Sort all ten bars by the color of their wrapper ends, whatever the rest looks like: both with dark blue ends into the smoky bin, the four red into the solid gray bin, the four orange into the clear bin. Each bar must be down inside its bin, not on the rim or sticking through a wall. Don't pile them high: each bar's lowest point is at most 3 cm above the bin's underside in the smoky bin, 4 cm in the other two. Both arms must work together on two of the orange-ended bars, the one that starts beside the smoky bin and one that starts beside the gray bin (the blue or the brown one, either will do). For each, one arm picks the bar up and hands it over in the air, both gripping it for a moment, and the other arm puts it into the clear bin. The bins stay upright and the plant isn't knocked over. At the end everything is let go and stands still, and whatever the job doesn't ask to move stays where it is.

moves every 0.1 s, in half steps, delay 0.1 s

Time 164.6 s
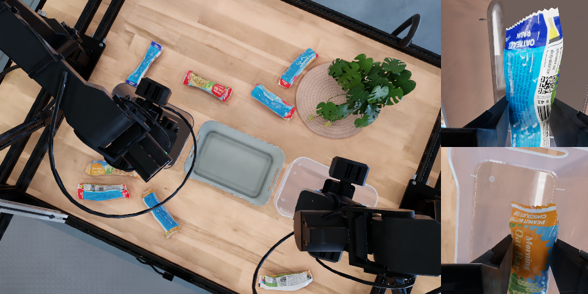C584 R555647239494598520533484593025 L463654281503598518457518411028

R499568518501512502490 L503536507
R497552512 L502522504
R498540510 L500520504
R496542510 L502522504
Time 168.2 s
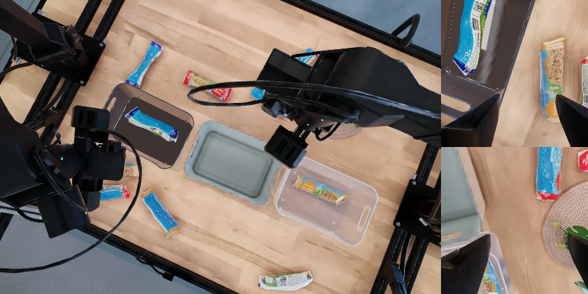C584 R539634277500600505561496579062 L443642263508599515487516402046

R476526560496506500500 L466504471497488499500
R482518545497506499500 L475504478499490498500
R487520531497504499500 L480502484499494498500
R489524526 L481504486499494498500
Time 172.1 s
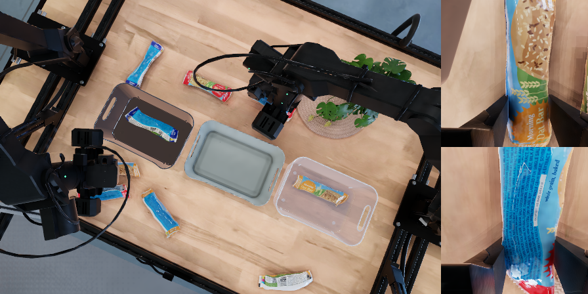C584 R538669292500600499558501582031 L433666257511599513497513401031

R501440497 L494442492
R497412497 L493416490
R487398490 L502404484
R483404481 L510408483
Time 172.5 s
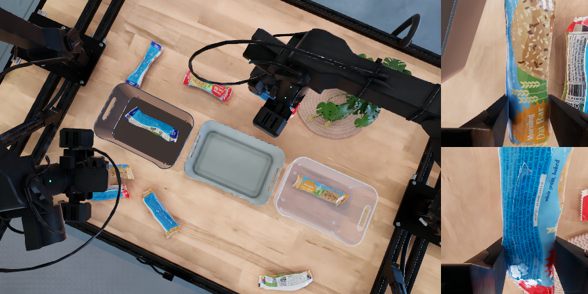C584 R537657292501600498557501582031 L432655255511598514496514401031

R486428482 L513430484
R487452486 L512452488
R494480492 L507478495
R498492496 L502492499
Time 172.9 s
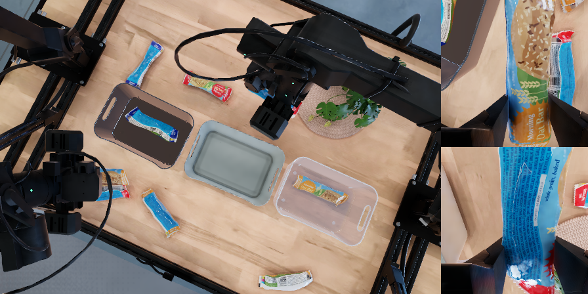C584 R534644289501600498557501582031 L434642252511599513497514401031

hold
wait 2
R492498486502498499490
R482498473506496498490
R470496454510494498490
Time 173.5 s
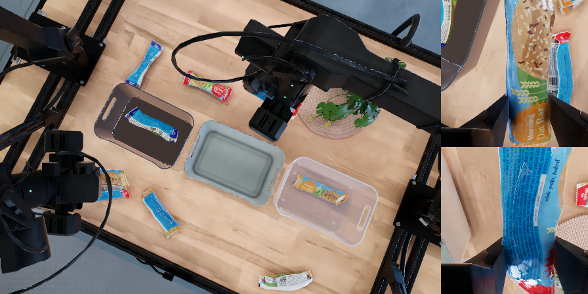C584 R533643287502600499557500582031 L434642252511599513497514401031

R462496442512494497490
R465496448510494498490
R465494448510494498490
R462496447512494497490
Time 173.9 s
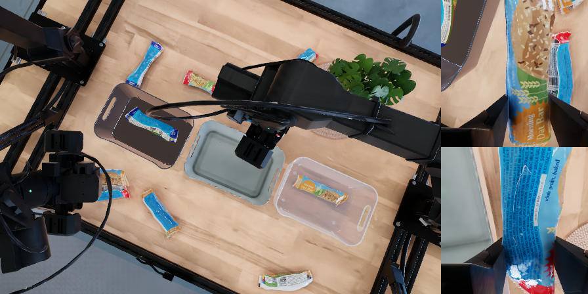C584 R526643276503600507553493585031 L434642252511599513497514401031

R459496439514494496490
R460502441512494497490
R460506441512492497490
R461508443512492497490
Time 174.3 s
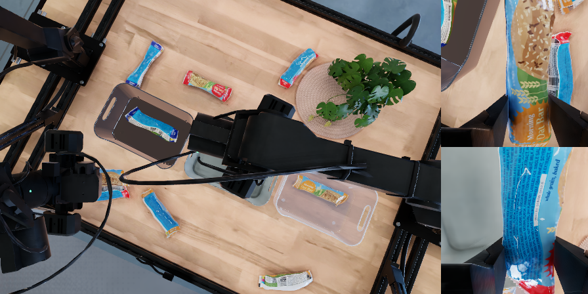C584 R519643264505599516548484586031 L434642252511599513497514401031

R473534462511494495490
R482560479509494492490
R491554495508496492490
R500550504502498495490 L506500498498500496490
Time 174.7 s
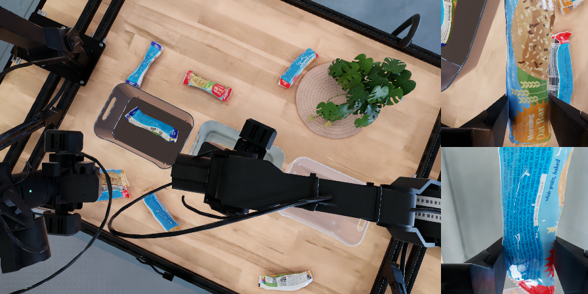C584 R514651257508597523543476587031 L434642252511599513497514401031

R504552514 L509498496498502494490
R505556517499500498490 L517496495495504489490
R505546511500500496490 L523496492496504484490
R502532506 L531492491493504479490
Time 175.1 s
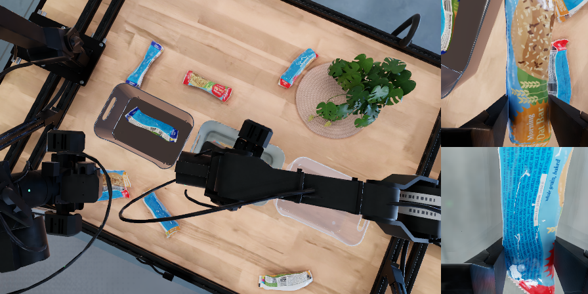C584 R515661259510597523543475587031 L437641252516598512496512401031

R503528507 L535490490492506477490
R502518506500500500514 L537490489492506477490
R502508504500500500514 L537492491494506476490
R500504500500500500512 L537492491494506476490
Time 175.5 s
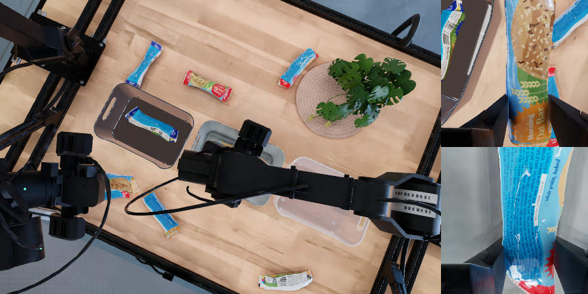C584 R516666260511597523542474587037 L443640250531595506493508401031

L537490491494506474490
L537490489492506475490
L537490489492506477490
R498482496 L537490489492506477490
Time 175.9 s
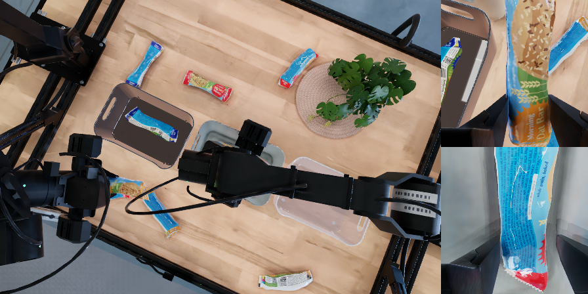C584 R516666260511597523542474587043 L450638248547588499489505401031

R496466491 L537490489494506476490
R492444486503498507500 L535490490492506477490
R490432482504496514500 L533492490492506477490
R493450488503498512500 L522496495496504484490
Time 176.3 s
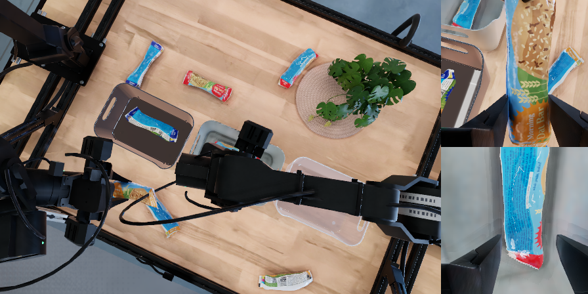C584 R515658258508597524542474587043 L457637246560580492485502401031

R494464492506498519500 L526494494496504484490
R493464490509496531500 L531492491494504481490
R490458487512496538500 L537490489492506475490
R491456484512496538500 L537488489494506474490
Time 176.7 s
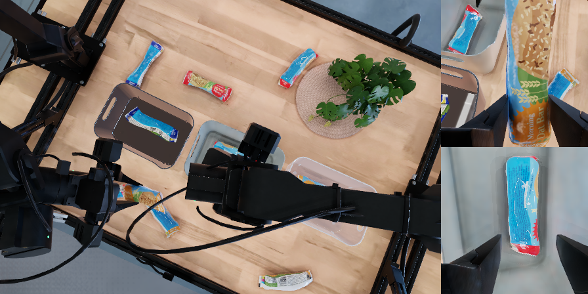C584 R513649256492595529544478587043 L462636244569571487481500402031

R491460480511496537500 L537488489492506475490
R492460477511496537500 L535488490492506475490
R492464475511496537508 L535490491494506476490
R488464472512494538508 L537488491494506476490
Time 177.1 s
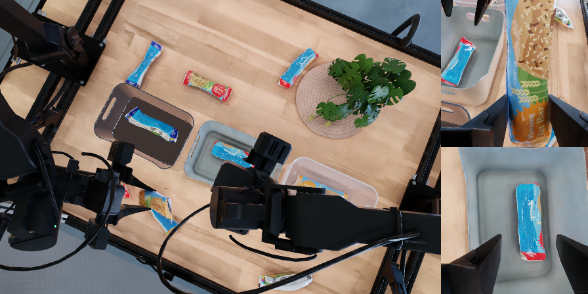C584 R512641252467587536546482587045 L469635242579557479476498403031

R489468470512494538511 L537488491492506475490
R490468467512496538507 L535490490492506475490
R490470467511496537510 L535490490492506477490
R490470465511496537506 L537488489494506476490
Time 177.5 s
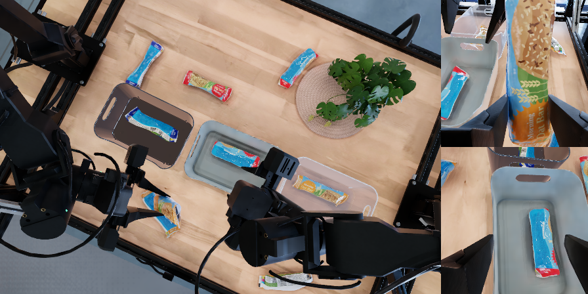C584 R510635246444572540547488587058 L476633239586542472470497405031

R492470466511496537507 L535488490494506474490
R493470468512496538500 L535490490494506474490
R490470467512494538500 L535490490492506477490
R490470465511494537500 L536490487492506477490
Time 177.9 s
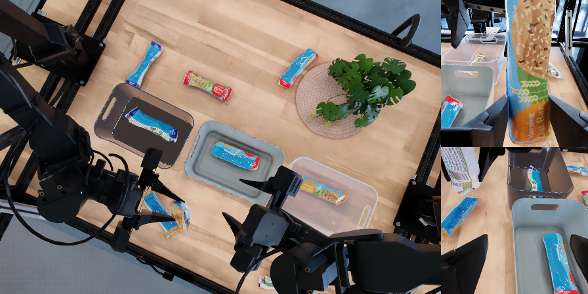C584 R508629239426552543546493588066 L483631237591525466466498406031

R492468466511496537500 L534490488492506477490
R491468465511496537500 L535490490494506476490
R496480480508498523500 L521492493496506484490
R497484482508498518500 L517494495496504486490
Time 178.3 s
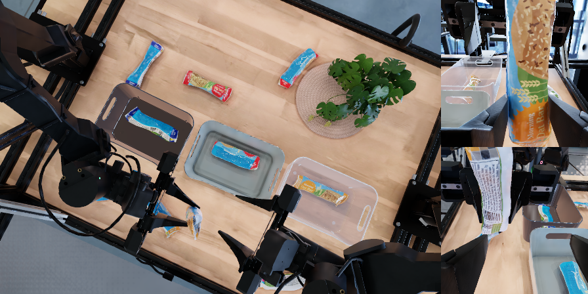C584 R506623232414528543544498590066 L490630235592510462462499408031

R495482483507498521500 L517496493496504486490
R495482478508498523500 L520494491495504487490
R496490486504498514500 L513494495498504490490
R499492492504500509500 L509498496499502492490
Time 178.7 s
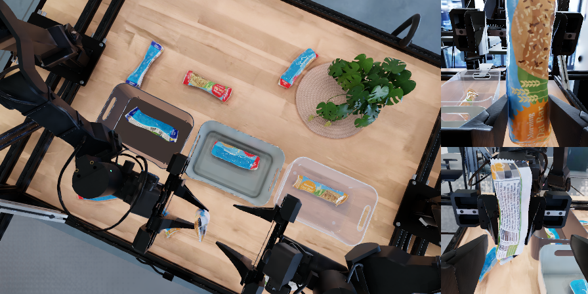C584 R506620228410514542542500591066 L494629234591501459459500409031

R498492490504498509500 L510498498500502494490
R498492490505498511500 L509498496498502494490
R499492492502500510500 L507496497498502494490
R497494493501500508500 L507498497498502494490
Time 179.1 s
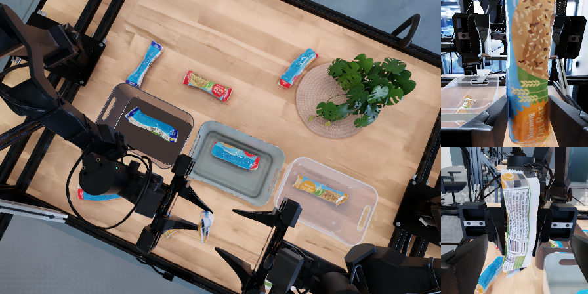C584 R505618226409507541541500591066 L496629233591497458458500409031

R497494493503500507500 L507496497498502494490
R499492492504498509500 L507498497500502494490
R500496494502498506500 L506498498
hold
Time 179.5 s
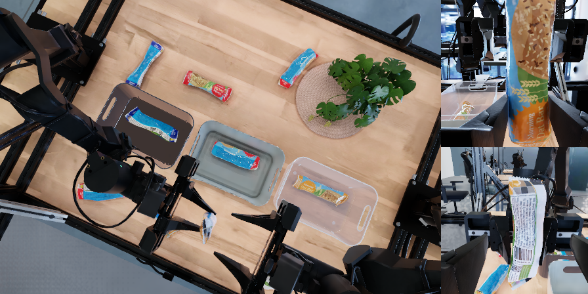C584 R505617225409501541541501591066 L497629233590493457457500410031

hold
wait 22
R481498510
R464498517
R462498518
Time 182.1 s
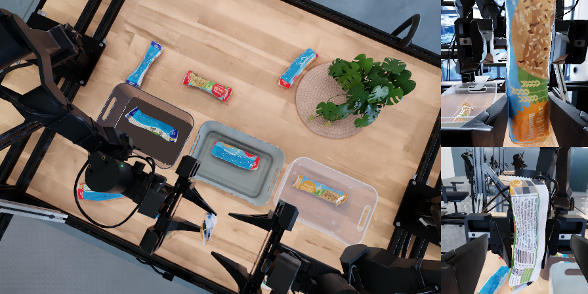C584 R503617226409501541541501591066 L497629233590492457456501410030

R468498511
R474496511
R480496509
R483498507
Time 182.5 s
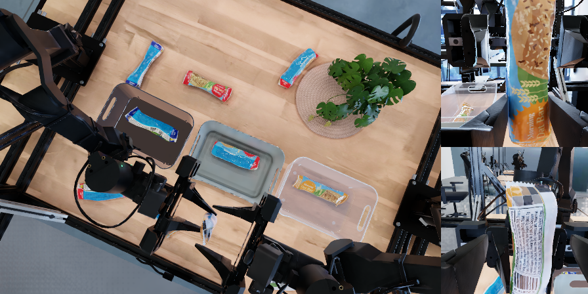C584 R497617228409501541541501591066 L497629233590493457456501410030

R484500504
R488498503
R491498504
R491500504
